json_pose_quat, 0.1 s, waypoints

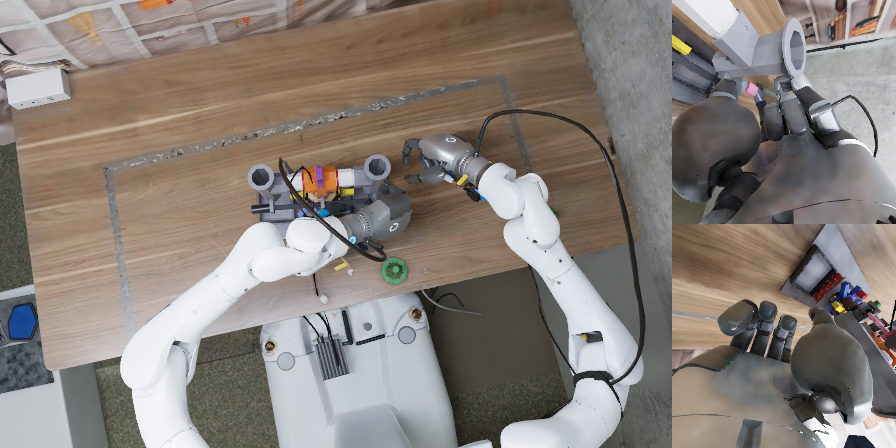R 574 -201 166, -9 47 -88, -96 18 20, 28, tips -49 -140 239, -46 -177 238, -11 -127 172, 11 -127 167, 23 -134 139. L 516 -125 236, 79 -10 -60, -7 -100 8, 12, tips -67 153 217, -68 175 219, -32 148 127, -13 151 125, 2 166 111. Camera 290 20 1384, 16 -3 -99, -21 -98 0
{"right": {"position": [0.574, -0.201, 0.166], "rotation": [0.114, -0.599, 0.761, 0.222], "gripper": 0.028, "thumb": [-0.049, -0.140, 0.239], "index": [-0.046, -0.177, 0.238], "middle": [-0.011, -0.127, 0.172], "ring": [0.011, -0.127, 0.167], "little": [0.023, -0.134, 0.139]}, "left": {"position": [0.516, -0.125, 0.236], "rotation": [0.048, 0.894, -0.013, 0.445], "gripper": 0.012, "thumb": [-0.067, 0.153, 0.217], "index": [-0.068, 0.175, 0.219], "middle": [-0.032, 0.148, 0.127], "ring": [-0.013, 0.151, 0.125], "little": [0.002, 0.166, 0.111]}}

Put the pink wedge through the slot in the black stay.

{"right": {"position": [0.574, -0.203, 0.166], "rotation": [0.113, -0.598, 0.762, 0.222], "gripper": 0.030, "thumb": [-0.048, -0.140, 0.239]}, "left": {"position": [0.515, -0.124, 0.233], "rotation": [0.050, 0.895, -0.012, 0.442], "gripper": 0.000}}
